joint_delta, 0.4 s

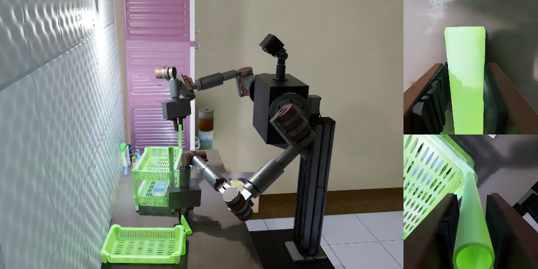R joints -13 87 51 -67 61 123 121, 442 -78 317, -8 10 -99, -86 -51 2, 19. L joints 40 64 -27 -93 -52 95 11, 450 292 22, 6 0 -100, -98 -18 -6, 23. Camera 528 1773 958, -10 -93 -34, -99 11 0

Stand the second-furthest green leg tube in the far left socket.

R501511484507483499509482 L425525402571323626372496
